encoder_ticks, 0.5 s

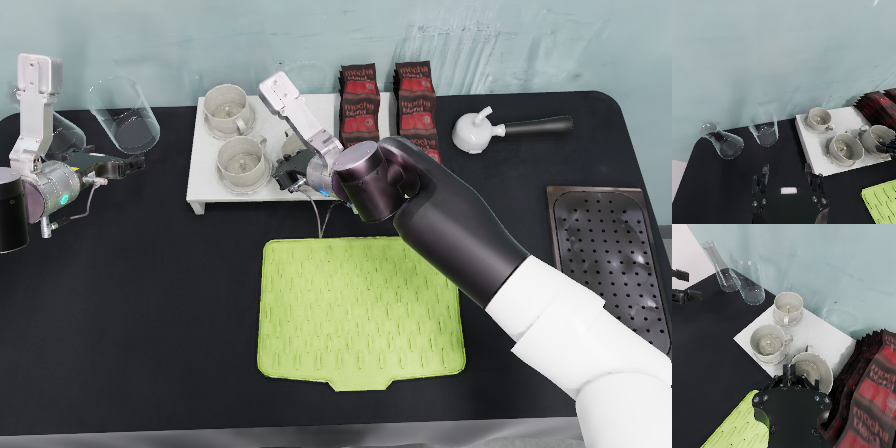R joints 63 6 -68 -58 60 41 -6, 612 109 124, 54 50 -68, 67 -74 0, 5. L joints -43 60 42 -87 -78 43 13, 589 362 173, 73 -9 -68, -12 -99 0, 69. Camera 149 1 862, 43 3 -90, 3 -100 -2
2766,2120,1272,1391,2733,2517,1975,5,1553,2731,2531,1060,1164,2539,2199,69

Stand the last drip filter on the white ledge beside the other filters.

2766,2107,1259,1425,2721,2495,1998,25,1553,2731,2531,1060,1164,2539,2199,69
